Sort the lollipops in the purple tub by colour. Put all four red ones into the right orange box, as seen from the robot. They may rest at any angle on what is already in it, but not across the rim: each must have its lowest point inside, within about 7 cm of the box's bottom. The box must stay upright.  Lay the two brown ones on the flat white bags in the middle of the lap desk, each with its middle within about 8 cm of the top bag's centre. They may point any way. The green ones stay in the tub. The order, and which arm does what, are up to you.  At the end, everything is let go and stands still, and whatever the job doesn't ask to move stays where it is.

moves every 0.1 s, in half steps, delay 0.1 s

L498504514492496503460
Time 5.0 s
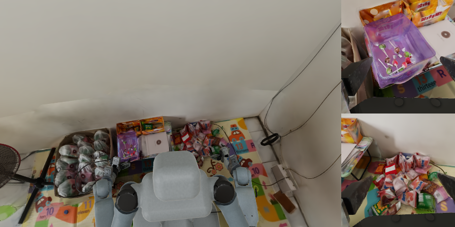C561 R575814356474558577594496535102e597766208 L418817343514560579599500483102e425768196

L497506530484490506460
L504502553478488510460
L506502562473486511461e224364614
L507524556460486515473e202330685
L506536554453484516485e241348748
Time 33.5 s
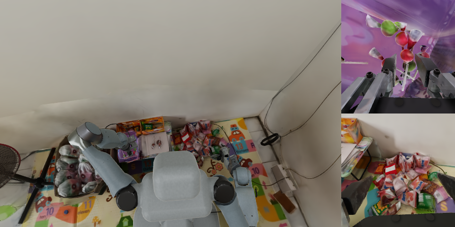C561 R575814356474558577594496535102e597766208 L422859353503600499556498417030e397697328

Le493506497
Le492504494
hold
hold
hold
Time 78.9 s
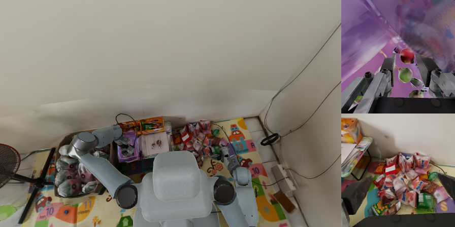C561 R575814356474558577594496535102e597766208 L425860344528590466454481413023e386718323

L499500502500500500478
L500500500500500500479
L500500500500500500479
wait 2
L499482502
L496462503
L496448509
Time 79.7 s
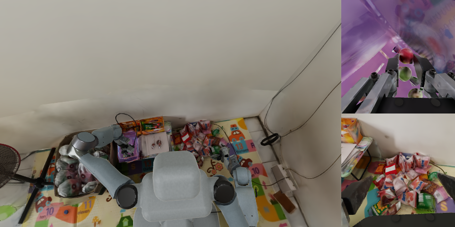C561 R575814356474558577594496535102e597766208 L424856345528590466454481413022e385717322

L496446509
L497468505
L500490500
L500500496
hold
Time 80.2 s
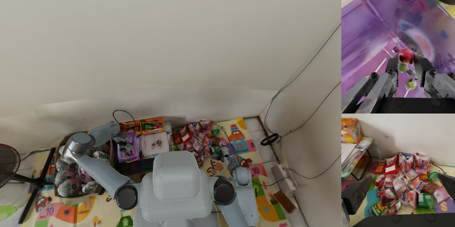C561 R575814356474558577594496535102e597766208 L423850346528590466454481413022e384712319

hold
L497478512501496503490
L494456526503494504490
L492432551506492505490
L489418561508492506490
L496412575512490508490
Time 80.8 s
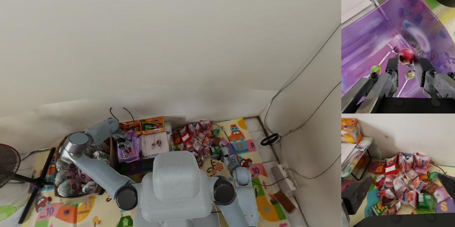C561 R575814356474558577594496535102e597766208 L421838353526592469460481411022e384707317

L500416580513488510490
L515440576513488510490
L528462573513488510490
L531474565511488510490
L539486562509490509490
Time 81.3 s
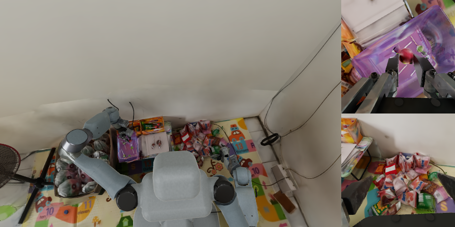C561 R575814356474558577594496535102e597766208 L425825371520596481472487405022e388700319

L544500562511488510490
L547508560509488509490
L548512553509490509490
L552514555509490509490
L552516553509490509490
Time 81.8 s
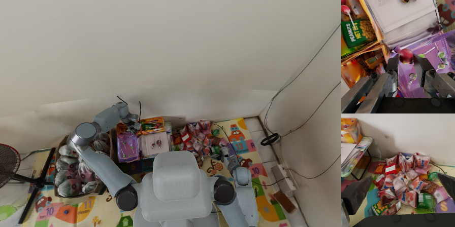C561 R575814356474558577594496535102e597766208 L437827385514599491483493402022e396699327

L552516555509490509490e533518538
L550516554509490509490e536520537
L552516555510490507490
L552518553510488507490
L550522554511488510490
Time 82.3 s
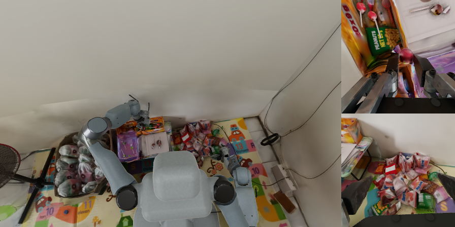C561 R575814356474558577594496535102e597766208 L449831399506600500494500400022e406702337

L549522551511490510490
L545532550511488510490
L539542549512484512490
L534542540510486511490
L519546526509490509490
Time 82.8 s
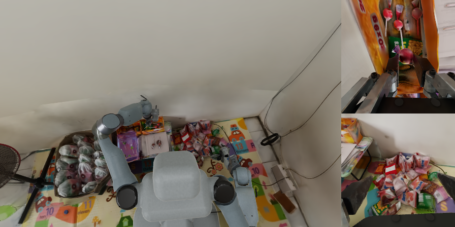C561 R575814356474558577594496535102e597766208 L459840411496599509505510401022e418708345

L501548516510490507490
L497548507506490507490e525520514
L502538505505492504490e529512514
L498524508505496504490
L491520505
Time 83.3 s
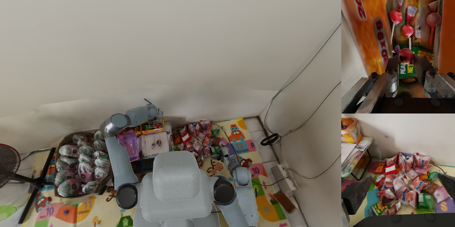C561 R575814356474558577594496535102e597766208 L459849413490598515512516402022e424714349

L498518504
L500516504
L500514504501500503490e521500507
L499514506e523498508
L497512507
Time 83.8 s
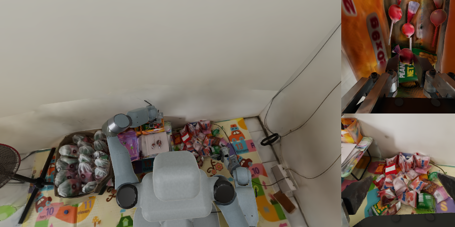C561 R575814356474558577594496535102e597766208 L459853413489598514512516402022e426716350

L494510508
L500510504
L503506504
L503502504
hold
